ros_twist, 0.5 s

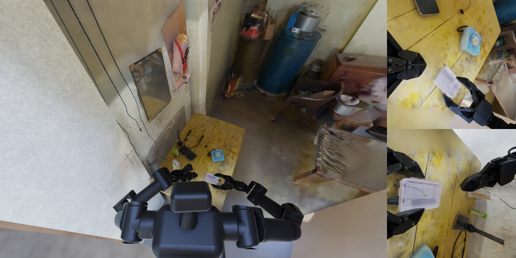R 369 -157 29, 34 80 -50, 94 -31 15, 69. L 379 -16 66, 31 -65 -70, -91 -42 -2, 0. Camera -79 -29 1221, 62 4 -78, 4 -100 -1

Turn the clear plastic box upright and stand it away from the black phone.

right_twist: {linear: {x: 0.000, y: 0.002, z: -0.008}, angular: {x: -0.01, y: 0.00, z: 0.00}}
right_gripper: {position: 0.094}
left_twist: {linear: {x: 0.045, y: -0.055, z: -0.037}, angular: {x: 0.05, y: 0.07, z: -0.20}}
left_gripper: {position: 0.000}
